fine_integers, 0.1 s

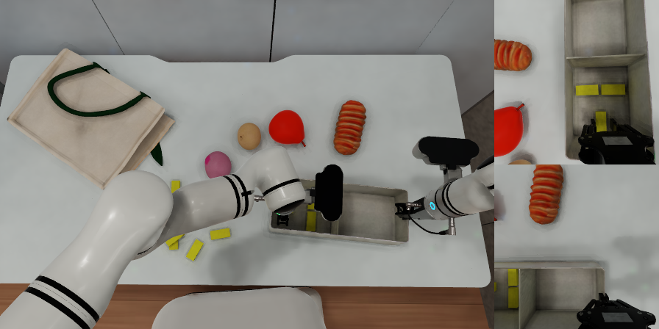R 267 -343 64, 0 0 -100, -12 -99 0, 2. L 296 -83 25, 8 -11 -99, -99 11 -9, 32. Camera 149 -6 841, 30 1 -96, -1 -100 -1
26727,-34346,6419,31341,-1872,-44,192,29586,-8342,2508,20734,-23284,2085,3171

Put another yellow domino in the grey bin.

26726,-34359,6424,31337,-1884,-45,0,29582,-8026,4391,20762,-23320,2065,3214
